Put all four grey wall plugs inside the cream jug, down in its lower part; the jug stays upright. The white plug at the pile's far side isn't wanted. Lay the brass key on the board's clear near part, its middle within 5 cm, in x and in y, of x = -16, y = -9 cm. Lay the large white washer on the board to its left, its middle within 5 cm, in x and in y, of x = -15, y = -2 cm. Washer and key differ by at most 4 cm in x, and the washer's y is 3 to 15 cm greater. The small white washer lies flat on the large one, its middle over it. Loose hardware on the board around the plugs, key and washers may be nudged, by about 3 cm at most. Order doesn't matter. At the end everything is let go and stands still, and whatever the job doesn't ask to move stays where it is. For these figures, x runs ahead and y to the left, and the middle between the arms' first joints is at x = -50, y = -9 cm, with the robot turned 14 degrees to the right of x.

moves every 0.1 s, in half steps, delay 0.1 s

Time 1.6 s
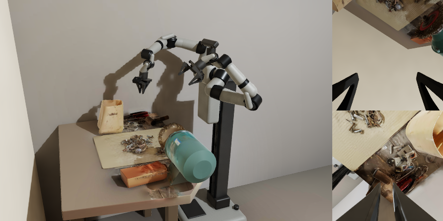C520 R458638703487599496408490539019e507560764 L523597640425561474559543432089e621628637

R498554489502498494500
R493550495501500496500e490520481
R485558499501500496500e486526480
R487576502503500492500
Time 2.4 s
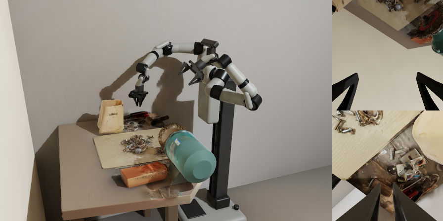C520 R453660703493600498408494539019e500572758 L523597640425561474559543432089e621628637

R496554505502500494500
R493548502502500494500
R487556502
R486576503500500494500
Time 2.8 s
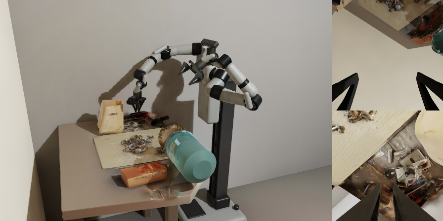C520 R450671705496600499409497540019e497579756 L523597640425561474559543432089e621628637

R497552501500500494500
R498544499
R495542496501500498500
R496550501
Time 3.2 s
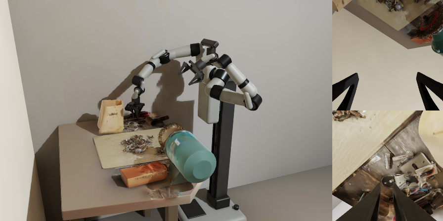C520 R448681706499600500409499541019e496586753 L523597640425561474559543432089e621628637

R501542498
R501530498
R501526498
R501522498
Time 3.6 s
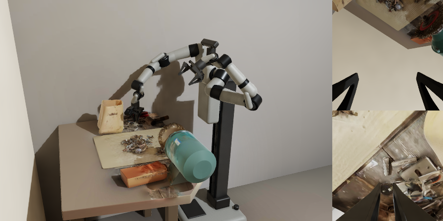C520 R448688707500600500409500542019e495590751 L523597640425561474559543432089e621628637

R503520499
R501518496
R499518497
R501520498
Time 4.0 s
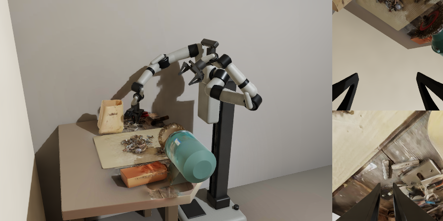C520 R448691707500600500409500542019e495593751 L523597640425561474559543432089e621628637

R503516497
R501510498
R499504497
hold
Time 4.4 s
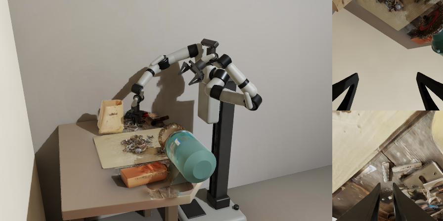C520 R448694707500600500409500542019e494594750 L523597640425561474559543432089e621628637

hold
hold
hold
hold
hold
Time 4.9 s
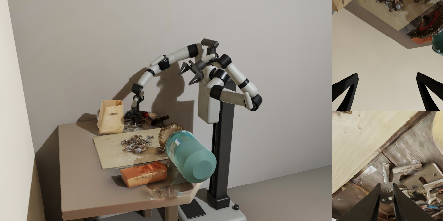C520 R448694706500600500409500541019e494594750 L523597640425561474559543432089e621628637

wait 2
R500506500496500501500
R502512501490500503500
R505518504488500504500
R503520510488502504500
R502520507492502504500
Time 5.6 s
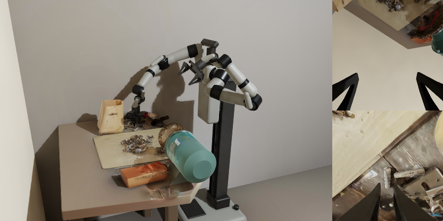C520 R448696705497600493408500540019e494595753 L523597640425561474559543432089e621628637

R502522505
R504520499
R501518498
R496508501
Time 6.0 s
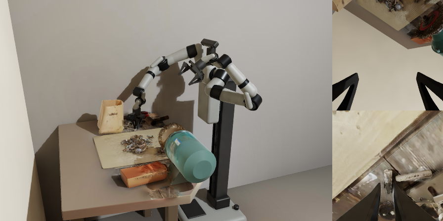C520 R448700706497600490409501541019e493597755 L523597640425561474559543432089e621628637

hold
R498498499500500500481
R498498499500500500481
R498498499500500500493
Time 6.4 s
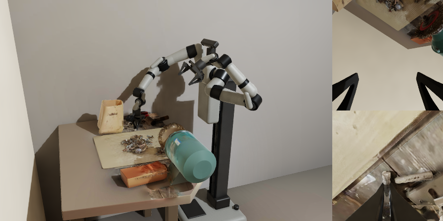C520 R448701706497600491409501541007e493598755 L523597640425561474559543432089e621628637

R498498499500500500493
R498498499500500500493
R500484500
R502468501
R501452503
R501446509
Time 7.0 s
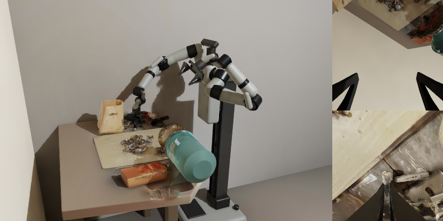C520 R448698705496599490408501540007e494596755 L523597640425561474559543432089e621628637

R500466511
R500488506
R505500504
R505502504
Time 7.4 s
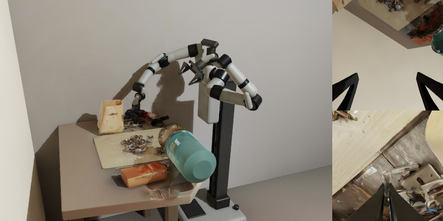C520 R447692706496599490409500540007e494592757 L523597640425561474559543432089e621628637

R505502504
R505502504
R506502502
R504500501
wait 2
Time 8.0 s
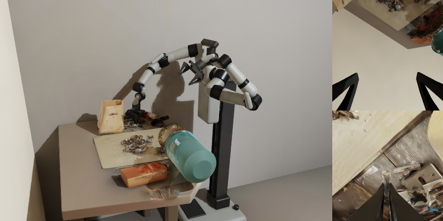C520 R448692706496599490409501541007e494591757 L523597640425561474559543432089e621628637

hold
R497474501501492503493
R494446500502482505493
R484406498504472508493
R477384498503468510493
R477376498504466512493
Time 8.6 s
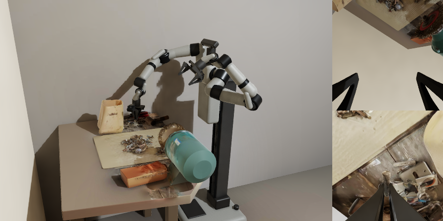C520 R448681706496600491404499527007e496583759 L523597640425561474559543432089e621628637

R477378498502464511493
R475386493502462511493
R470390494502464511493
R463408491500464511493
